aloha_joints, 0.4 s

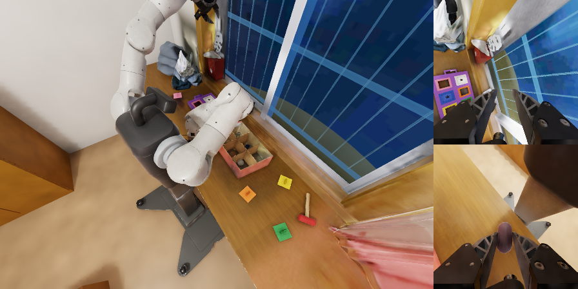R joints 21 -96 -41 -112 8 -33 48, 143 -6 71, -31 -27 -91, -65 76 0, 27. L joints -51 -72 56 -28 136 26 72, 628 303 601, 69 0 -72, 66 -42 63, 32. Camera -110 -435 913, 41 40 -82, 70 -71 0
[-0.885, -1.250, 0.979, -0.491, 2.378, 0.447, 1.250, 0.38, 0.371, -1.679, -0.720, -1.958, 0.142, -0.572, 0.835, 0.33]

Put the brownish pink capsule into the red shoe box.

[-0.885, -1.250, 0.979, -0.491, 2.378, 0.447, 1.250, 0.38, 0.435, -1.655, -0.684, -1.994, 0.192, -0.592, 0.857, 0.00]
